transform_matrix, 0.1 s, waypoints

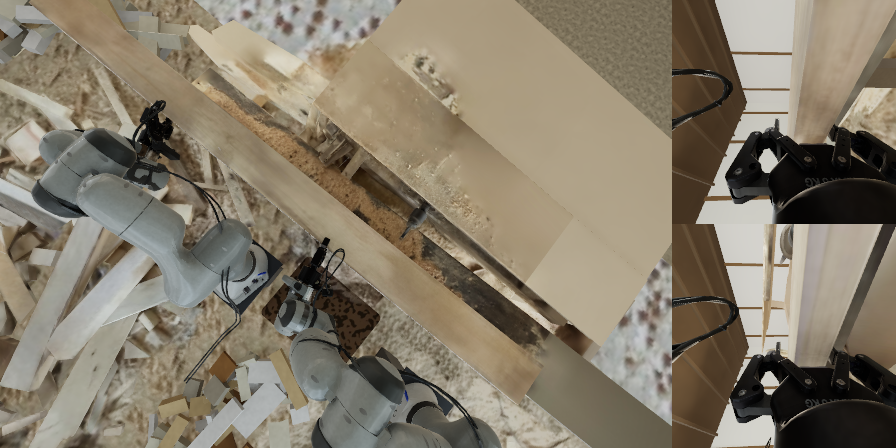R 245 208 41, 98 22 -3, -3 -1 -100, 76. L 251 1013 41, 94 34 -2, -2 -1 -100, 76. Camera 196 127 1094, 11 9 -99, 63 -78 0
right matrix: 0.216 -0.032 0.976 0.245 -0.976 -0.007 0.216 0.208 0.000 -0.999 -0.032 0.041; gripper: 0.076
left matrix: 0.341 -0.015 0.940 0.251 -0.940 -0.013 0.341 1.013 0.007 -1.000 -0.019 0.041; gripper: 0.076

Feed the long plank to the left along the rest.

right matrix: 0.222 0.005 0.975 0.246 -0.975 -0.004 0.222 0.209 0.005 -1.000 0.004 0.062; gripper: 0.075
left matrix: 0.338 0.006 0.941 0.251 -0.941 0.006 0.338 1.013 -0.003 -1.000 0.007 0.059; gripper: 0.075
